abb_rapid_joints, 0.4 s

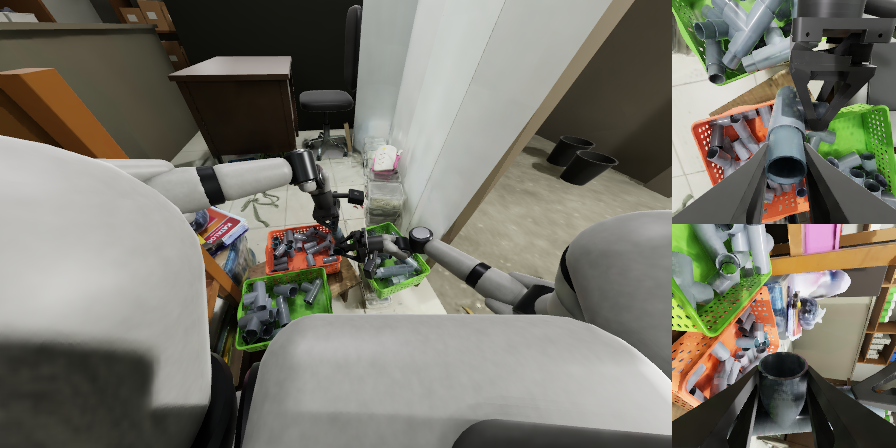R joints -13 35 -36 -96 -68 -54 0, 424 42 207, 5 96 -27, 10 27 96, 38. L joints -56 45 -61 -114 7 48 -63, 465 62 273, -6 -28 -96, -100 5 5, 29. Torso joints 200. Base. Camera 64 60 700, 69 -1 -72, 0 -100 1
T_ROB_R: MoveAbsJ [-13.3,35.0,-35.8,-96.0,-67.8,-53.9,-0.1], vmax, fine, tool0;
T_ROB_R: g_MoveTo 37.9;
T_ROB_L: MoveAbsJ [-56.2,45.5,-61.4,-113.5,7.1,47.7,-63.3], vmax, fine, tool0;
T_ROB_L: g_MoveTo 28.7;
Set_torso [200.0];
Set_base [0.0,0.0,0.0];

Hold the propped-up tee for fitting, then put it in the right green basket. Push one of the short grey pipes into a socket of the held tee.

T_ROB_R: MoveAbsJ [-13.6,34.2,-35.9,-95.9,-67.7,-54.8,0.4], vmax, fine, tool0;
T_ROB_R: g_MoveTo 0.0;
T_ROB_L: MoveAbsJ [-56.3,46.1,-61.4,-114.0,7.5,47.6,-63.7], vmax, fine, tool0;
T_ROB_L: g_MoveTo 0.0;
